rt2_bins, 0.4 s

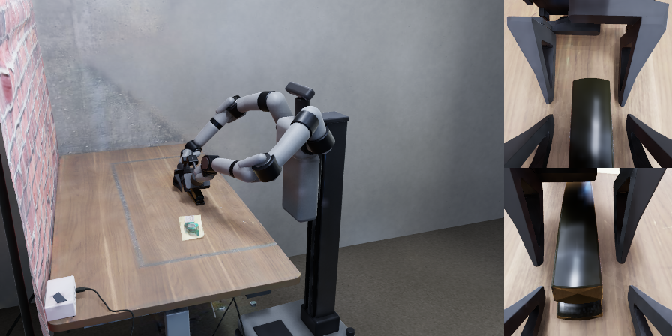R 437 -240 19, 3 87 -49, 100 -3 1, 70. L 433 -204 37, 1 -74 -67, -100 -1 0, 63. Base. Camera 929 1644 819, -36 -87 -34, -92 38 0

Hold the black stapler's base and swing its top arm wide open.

0 126 130 126 128 129 129 57 128 128 128 128 128 128 73 128 128 128
